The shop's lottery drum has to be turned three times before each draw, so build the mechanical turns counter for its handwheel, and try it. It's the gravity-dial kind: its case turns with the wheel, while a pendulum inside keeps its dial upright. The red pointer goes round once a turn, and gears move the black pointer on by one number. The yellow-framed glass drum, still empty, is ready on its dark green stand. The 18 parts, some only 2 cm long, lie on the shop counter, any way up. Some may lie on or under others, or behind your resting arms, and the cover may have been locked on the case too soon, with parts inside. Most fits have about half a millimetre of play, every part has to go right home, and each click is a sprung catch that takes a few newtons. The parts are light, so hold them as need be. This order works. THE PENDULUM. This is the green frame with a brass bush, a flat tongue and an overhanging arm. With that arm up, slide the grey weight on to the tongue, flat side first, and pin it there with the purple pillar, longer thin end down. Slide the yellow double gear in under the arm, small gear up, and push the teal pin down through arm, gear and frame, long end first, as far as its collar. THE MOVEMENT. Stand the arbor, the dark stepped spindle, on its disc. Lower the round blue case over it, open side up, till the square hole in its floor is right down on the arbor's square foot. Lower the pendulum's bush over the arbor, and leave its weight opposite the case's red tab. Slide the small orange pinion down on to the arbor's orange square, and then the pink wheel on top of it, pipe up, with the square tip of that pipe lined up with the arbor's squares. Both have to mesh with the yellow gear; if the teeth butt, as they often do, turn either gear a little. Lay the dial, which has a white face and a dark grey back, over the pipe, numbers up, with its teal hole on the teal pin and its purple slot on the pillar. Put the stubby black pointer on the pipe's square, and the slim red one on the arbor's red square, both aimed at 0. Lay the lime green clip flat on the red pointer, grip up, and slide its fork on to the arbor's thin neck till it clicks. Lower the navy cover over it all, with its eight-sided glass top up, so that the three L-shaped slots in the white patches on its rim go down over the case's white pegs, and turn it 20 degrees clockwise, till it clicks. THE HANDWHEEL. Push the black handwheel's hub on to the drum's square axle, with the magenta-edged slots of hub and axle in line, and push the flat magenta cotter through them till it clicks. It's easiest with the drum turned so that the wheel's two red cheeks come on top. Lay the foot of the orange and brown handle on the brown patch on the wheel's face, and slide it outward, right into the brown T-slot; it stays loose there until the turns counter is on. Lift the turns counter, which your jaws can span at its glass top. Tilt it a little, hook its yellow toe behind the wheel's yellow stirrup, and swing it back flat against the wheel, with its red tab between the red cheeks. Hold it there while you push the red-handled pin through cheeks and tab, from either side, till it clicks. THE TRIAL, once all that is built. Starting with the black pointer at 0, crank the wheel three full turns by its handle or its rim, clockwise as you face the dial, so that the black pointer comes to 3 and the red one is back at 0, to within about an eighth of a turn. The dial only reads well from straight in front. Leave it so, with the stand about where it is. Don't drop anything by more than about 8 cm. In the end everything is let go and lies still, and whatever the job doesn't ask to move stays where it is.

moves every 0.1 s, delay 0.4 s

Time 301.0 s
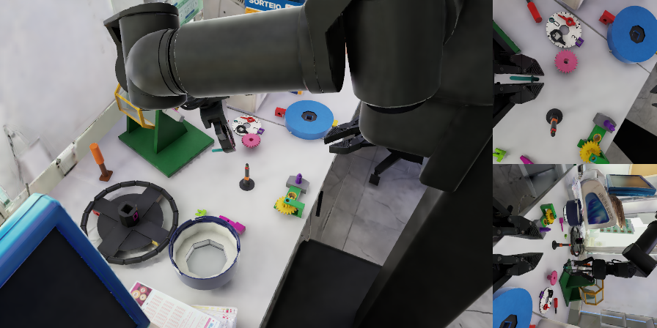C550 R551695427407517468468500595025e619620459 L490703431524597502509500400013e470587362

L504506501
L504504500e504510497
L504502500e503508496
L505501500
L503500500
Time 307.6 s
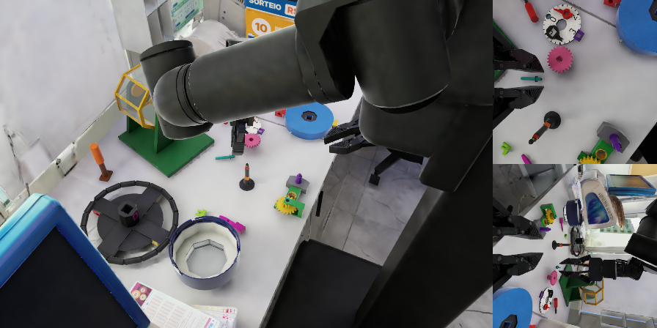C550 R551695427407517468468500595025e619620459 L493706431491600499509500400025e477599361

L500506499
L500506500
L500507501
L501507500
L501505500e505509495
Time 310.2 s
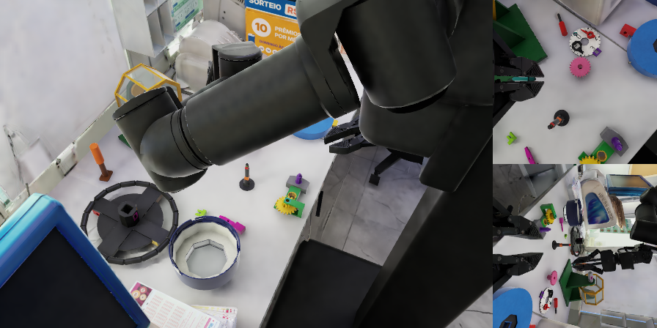C550 R551695427407517468468500595025e619620459 L488694426490598517527519406007e475603339

L517488483512487495494
L518489484513489494494
L518491483513489493494
L517493483512488492494
L518494482512489491494
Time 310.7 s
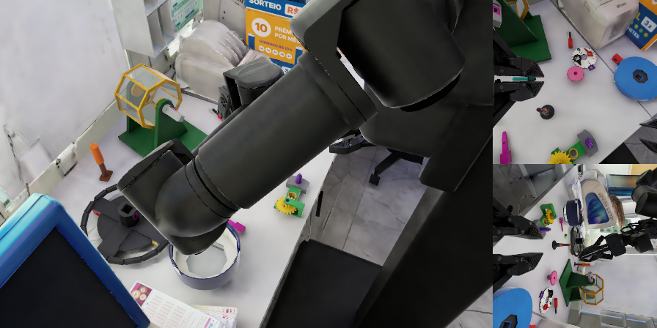C550 R551695427407517468468500595025e619620459 L493686421489592537547537420007e480608321

L517494483513490491494
L515495481512489491494
L515497481512490491494
L516497482512491490494
L514500481511491490494
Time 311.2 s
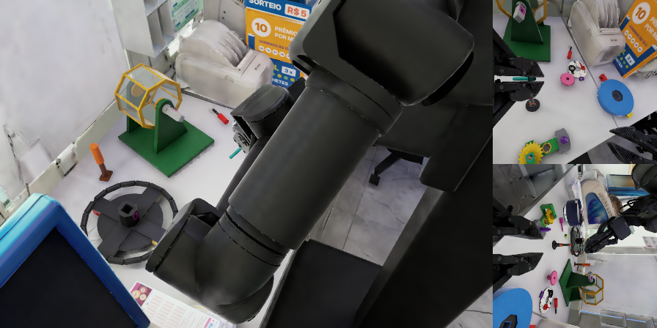C550 R551695427407517468468500595025e619620459 L501679414489580559567550445007e494609298

L513501482511491490494
L514503481511492489494
L513504481512492489494
L512506481511493489494
L514507482511494489494
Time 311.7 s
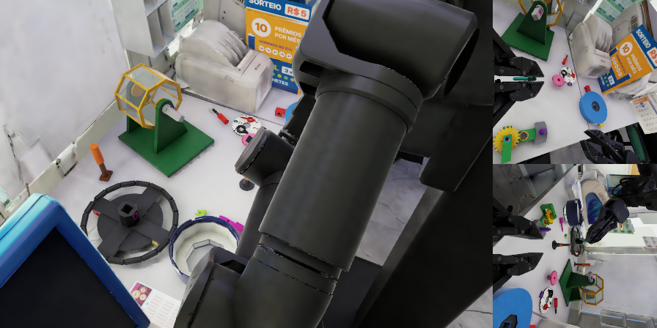C550 R551695427407517468468500595025e619620459 L508676408489564576583548471007e503601282

L514507483511494488494e513501495
L515509483511495487494
L514509484512495487494
L514510485512495487494
L515511486512496487494
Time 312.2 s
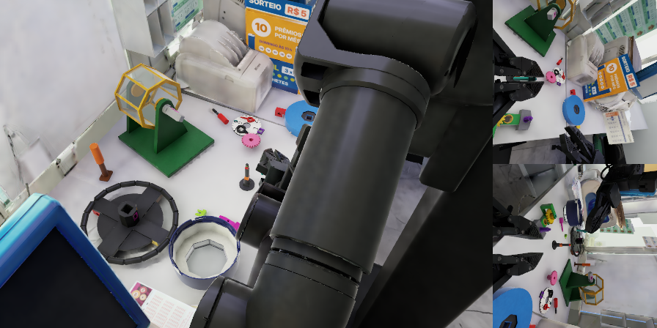C550 R551695427407517468468500595025e619620459 L515675401490546588594534493007e508595276

L515510487512496487494
L512514490509497490494
L510516493506498493494
L506511497504499496494
L505510500
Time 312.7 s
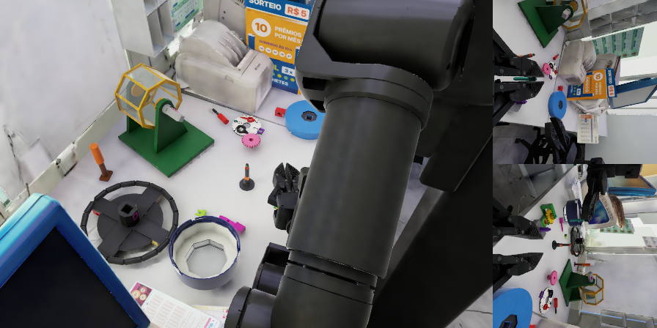C550 R551695427407517468468500595025e619620459 L521678393490526596599511507007e514602278

L502509501
L501507502
L501506502
L501506501
L501507501
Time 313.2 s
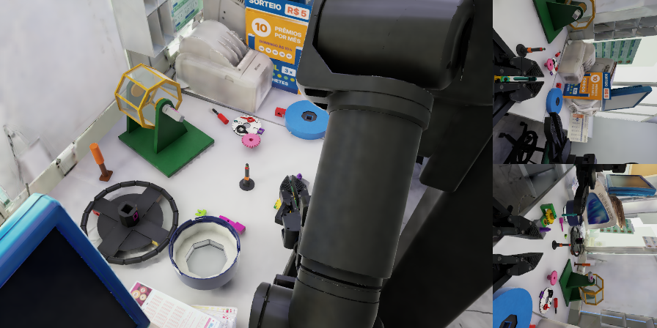C550 R551695427407517468468500595025e619620459 L524684390490519598599502510007e520610283

L501506502
L501502502
hold
hold
hold
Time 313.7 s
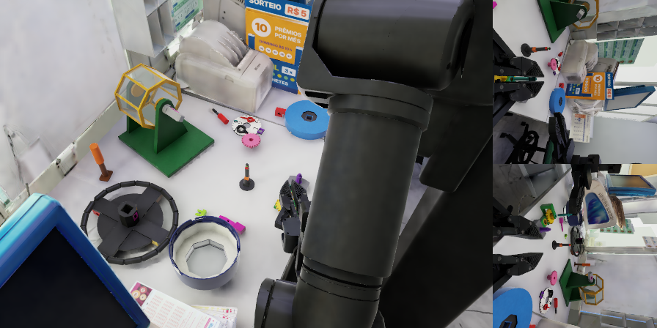C550 R551695427407517468468500595025e619620459 L524687390490519598599502510007e521613285

hold
L500500502
L500501502499501499494
L500503501
L500505500
L500505500
L500505501
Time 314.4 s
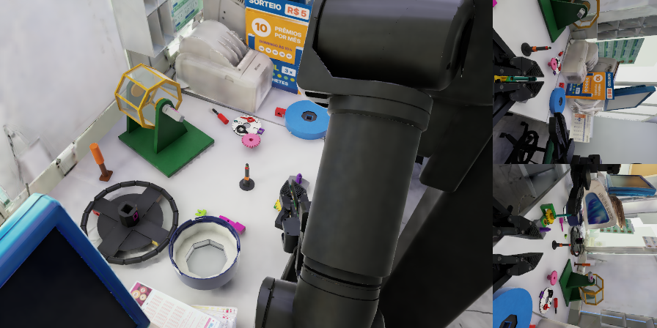C550 R551695427407517468468500595025e619620459 L525688390490519598600502510007e521614286

L500506500
L500505500
L500505501
L500506501
L500505500
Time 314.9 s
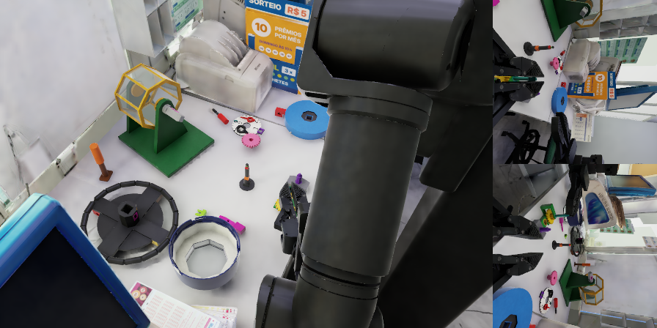C550 R551695427407517468468500595025e619620459 L525690390491519598600501509007e522615287

L500505500
L500507500
L500505501
L500505501
L500506501
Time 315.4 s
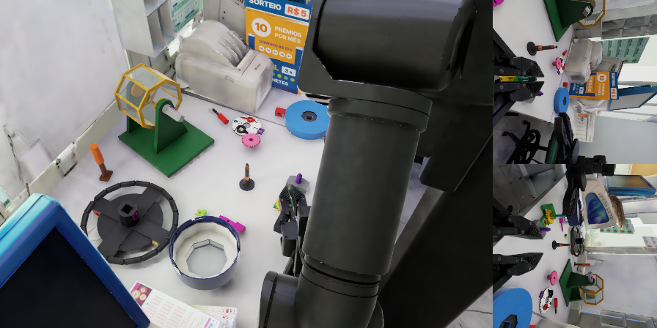C550 R551695427407517468468500595025e619620459 L525693390491519598600501509007e523617289

L500505501
L500505501
L500507500
L500505500
L500505501
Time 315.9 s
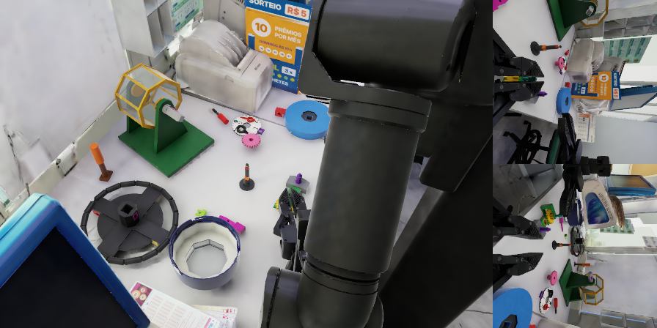C550 R551695427407517468468500595025e619620459 L525696390491519598600501509007e523619292

L500506501
L500505501
L500503500
L501503499
L501503499
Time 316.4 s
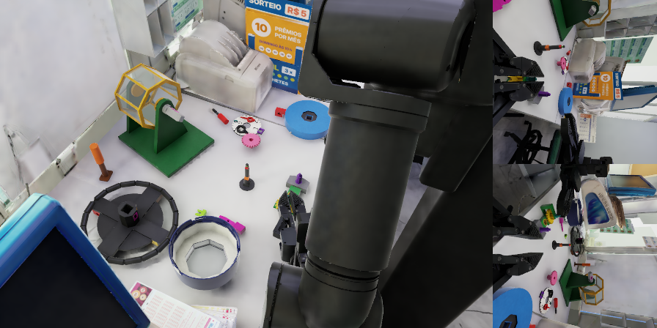C550 R551695427407517468468500595025e619620459 L524698390491519598600501509007e525621294

L501503499
L501502499
hold
hold
R494501515500507496500 L500501499500500500514
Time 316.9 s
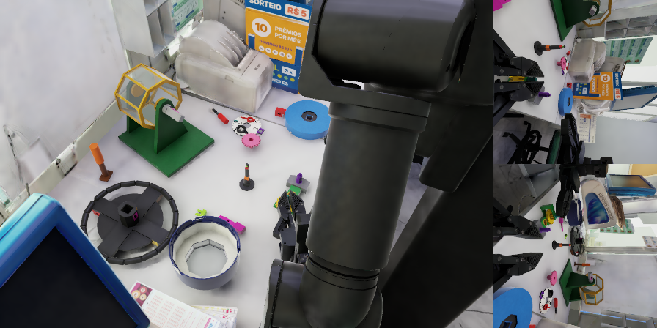C550 R551695427407517468468500595025e619620459 L524699391491519598600501509007e525622296

R488503529500513493500 L500501499500500500513
R495499515499508496500 L500501500500500500510
R495499515499508495500
R489502528500513492500
R493498519499509495500
R493498517499509496500 L499498493
R490502528500513493500 L500497485
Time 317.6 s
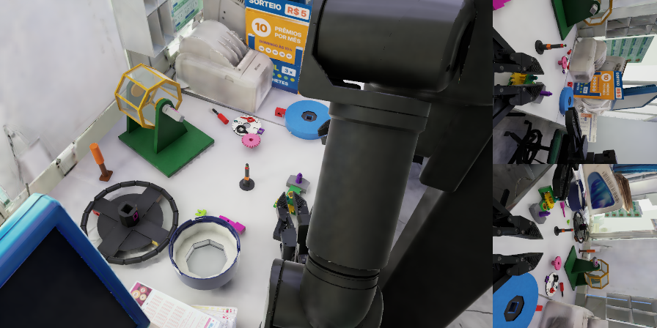C550 R547697436405524481481502598025e624615464 L525699391491519598600501509018e525622296

R492499520500509495500 L502497487
R491498519499509495500 L503495483
R489502528499513493500 L503492476
R491499519500509496500 L502495481
R492499517500508496500 L502486490
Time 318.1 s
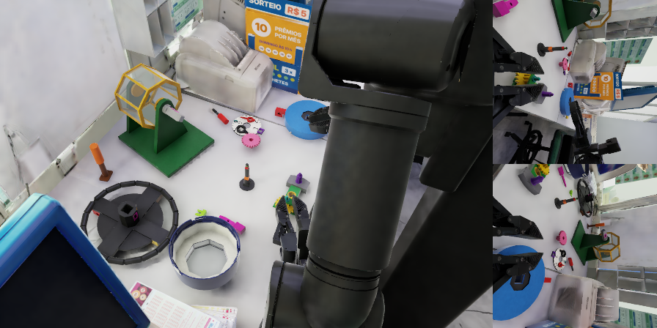C550 R542698449406534500501503600025e628608470 L525699388491519598600501509018e525621295

R492501522500511494500 L501475495
R489499522500510496500e503495503 L502473493
R490501514499506497500e502499499 L502484496
R491503510500504498500 L502493499
R491502507500503499500 L501497501
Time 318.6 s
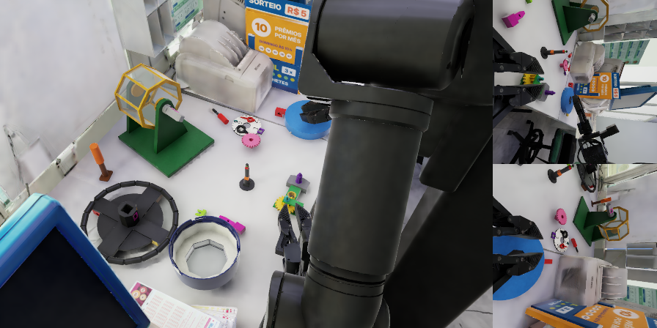C550 R537699461412544518521502598025e629604474 L525695380490520598600501509018e525617290

R491503507 L501498501
R492501506500502500500
R494502505
R494502505500502499500
R493502505
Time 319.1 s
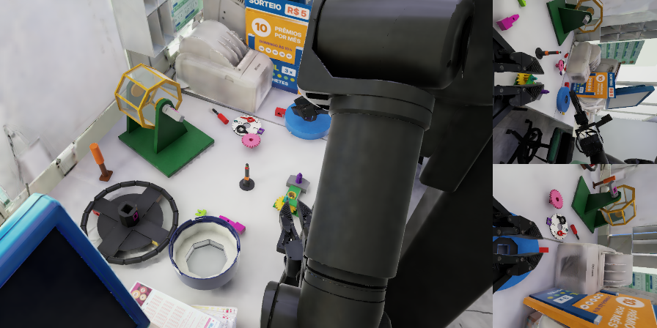C550 R533700467417549526530500595025e629604475 L526690378491519598600501509018e523612284

R493500504500502500500
R496500503
R498500501
hold
hold
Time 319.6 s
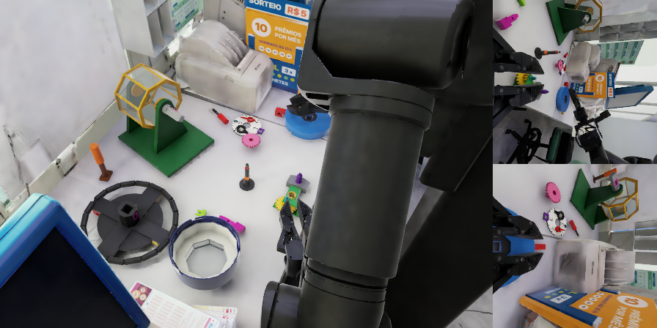C550 R530701470418550529533500594025e628605475 L526690378491519598600501509018e523612284

R497501501
R494503502
R493504503
R493504503
R493503503
R493503503
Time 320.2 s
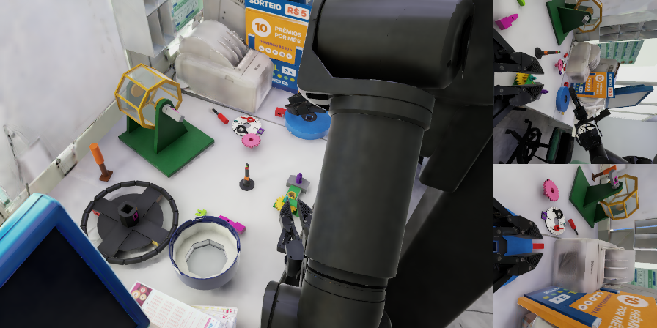C550 R529701471418550529534500594025e628606475 L526690378491519598600501509018e523612284

R494504503
R496503501
R496502501
R494503502
R493504503
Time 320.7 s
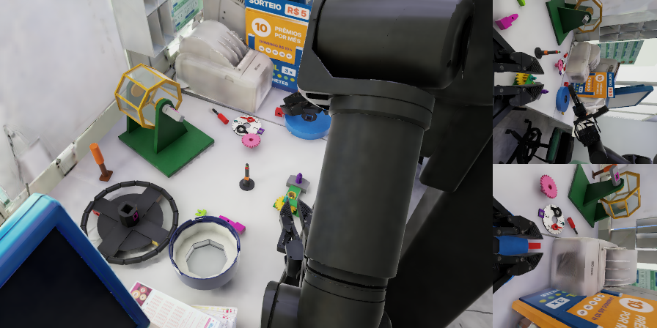C550 R526703472418550529534500594025e626607474 L526690378491519598600501509018e523612284

R493504503500501500500
R494504503
R494503502
R494503502
R493504502
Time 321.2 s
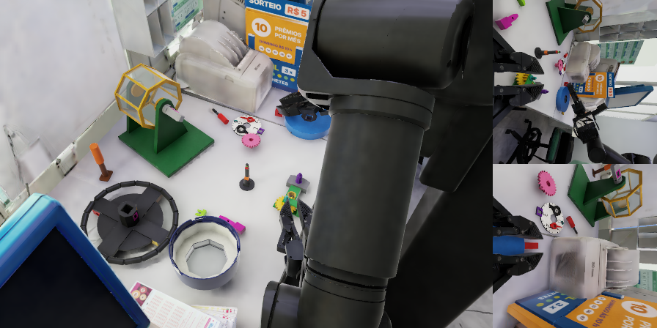C550 R523705473418550529534500594025e625609474 L526690378491519598600501509019e523612284

R493504503
R494503502
R495503502
R494504502
R494504502
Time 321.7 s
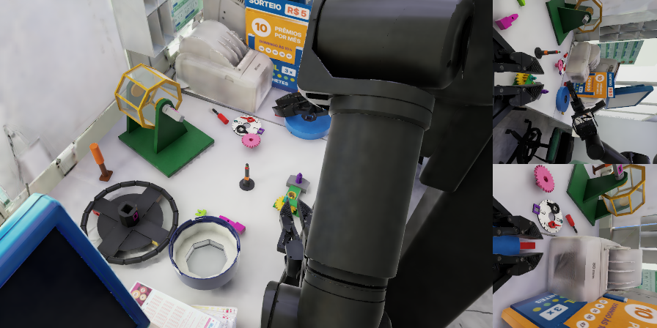C550 R521706474419550530534500594025e623611473 L526690378491519598600501509019e523612284

R494503502
R497502501500500500482
R499500500500500500482
R500500500500500500487
R500500500500500500494
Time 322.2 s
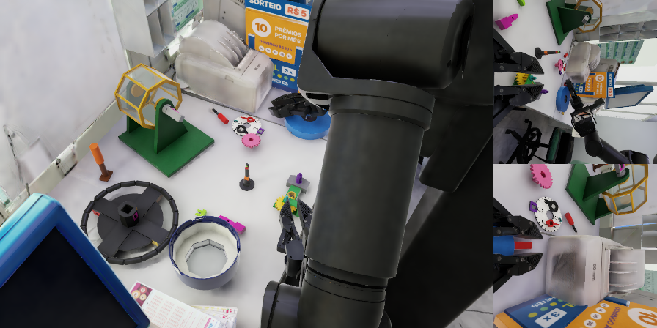C550 R518708475419550530534500594025e621613472 L526690378491519598600501509019e523612284

R500500500500500500494
R500500500500500500494
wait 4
R499485498498500501490 L497493506500504506500
R498470496496501501490 L494487513500507512500
R499473498497500501490 L488487512501505510500
R498483492493500503490 L489485513502506511500
R497489489487502504490 L491483516502509515500
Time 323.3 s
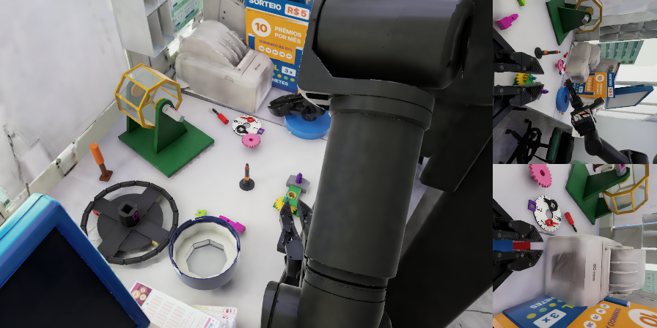C550 R517707475419550530535500594014e621613472 L526689379492519598600503507019e522612284

R494490485484502505490 L486480518502509516500
R494492485484501506490 L486480518502509516500
R494494485484502506490 L488480519503509516500
R494495484483502505490 L487479519504509516500
R493494483482502505490 L487479519505509517500
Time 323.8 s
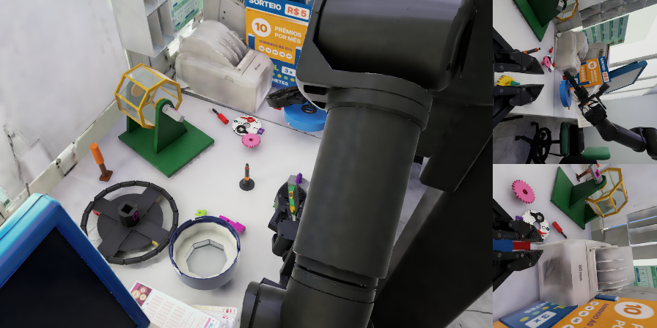C550 R515698471417550524536517592014e624607477 L524683386502517599597525493019e516608282

R493494484483502505490e505502491 L487480519505508517500
R493494483483502505490e505502492 L488480520505508516500
R494495485482502504490 L489480519505509516500
R493495484482501503490 L487480519506509516500
R493494484483501502490 L487480520506508516500
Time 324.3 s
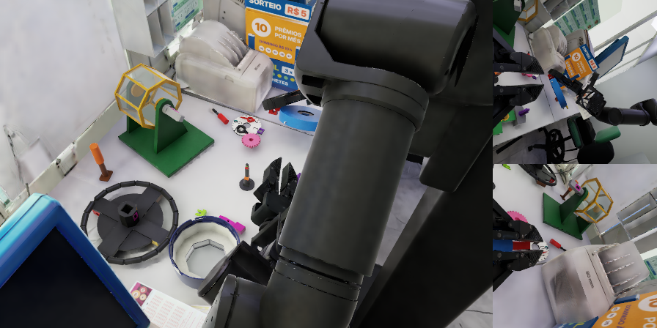C550 R512695463413548511536548580014e625608475 L519673395515514598583552480019e509604282

R492493484483501502490 L488478521507508516500e493505508
R492494485482501503490 L489478521508508516500e493506510
R492494485482501502490 L490480522508507514500
R491493486483501501490 L493481523507507513500
R491492485483500501490 L499488527505504508500
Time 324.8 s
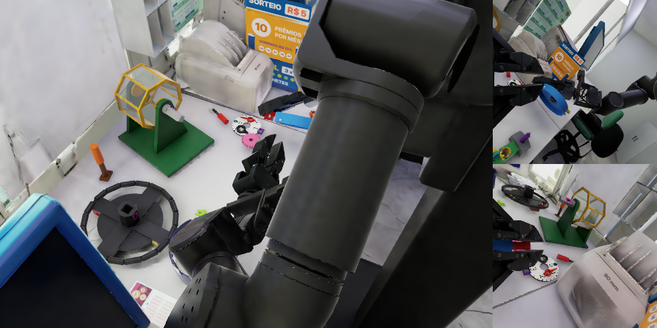C550 R509693454411545498535573558014e626608474 L515665404527512595560575473019e504604285

R492493486483500501490 L505493531503502504500
R491493486483500501490e499502498 L506497520
R491493486482500500490e498503498 L503497507
R492494487482500499490
R492494486483500499490
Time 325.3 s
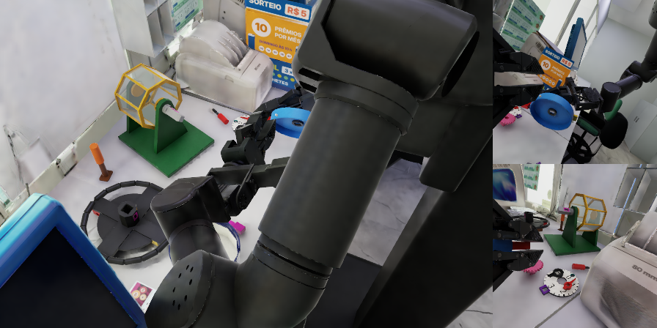C550 R506691446410540485535589529014e625608474 L512658415535509593540588476019e501608290

R492495488485500499490
R493496489487499499490
R494496492489499499490
R496497497494500500490
R496498497496500500490
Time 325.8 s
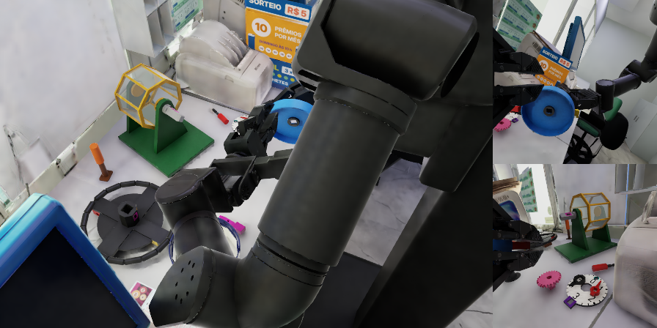C550 R502688438411535473537593499014e623610475 L513657419536509593539589476019e501610293

R497498494494500499490
R496498493493500499490
R497499493493499499490
R497499494493499499490
R498499497496500499490
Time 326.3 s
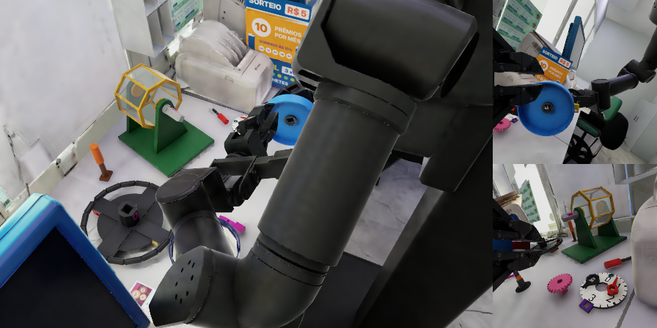C550 R500687434411532467539591484014e621611475 L514657419536509593539589476019e501610293

hold
hold
hold
hold
L501500503
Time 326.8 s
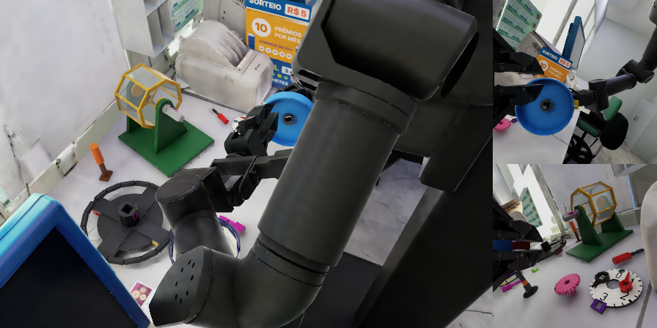C550 R499686432412530463540588476014e620612475 L514657419536509593539589476019e501610293

L502499506
L503499507500500499500
L503499508
L503500508499500499500
L501500505
L502499505
L503500506
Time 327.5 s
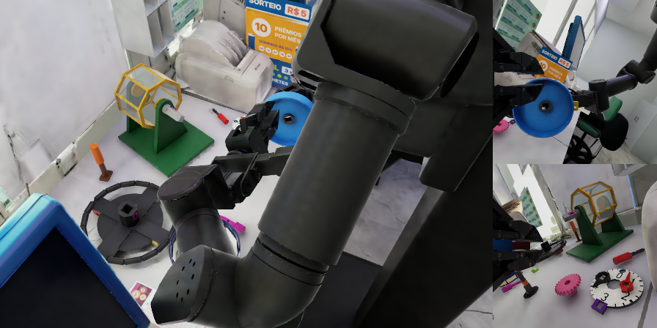C550 R499686432412530463540588475014e620612475 L514657421536509593540589476019e501611294

L504500508
L504500508
L502500505
L502500504
L502501506
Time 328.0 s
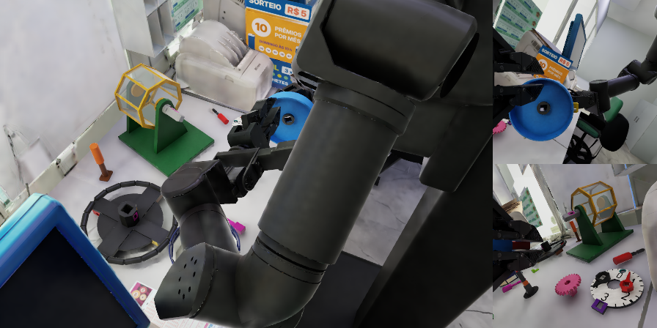C550 R499686432412530463540588475014e620612475 L515657424536509593540588476019e501612295

L503501507
L503501507
L502501505
L502501505
L502502506
